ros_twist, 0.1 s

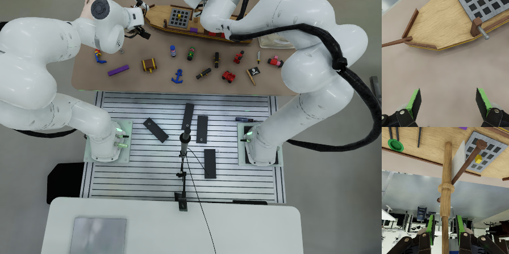R 583 -40 248, 63 8 -77, -19 98 -6, 36. L 474 228 110, 48 -19 -86, -56 -81 -14, 87. Camera -240 -26 1003, 25 0 -97, 3 -100 1

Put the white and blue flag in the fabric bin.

right_twist: {linear: {x: 0.000, y: 0.000, z: 0.000}, angular: {x: 0.00, y: 0.00, z: 0.00}}
right_gripper: {position: 0.033}
left_twist: {linear: {x: 0.000, y: 0.000, z: 0.000}, angular: {x: 0.00, y: 0.00, z: 0.00}}
left_gripper: {position: 0.087}
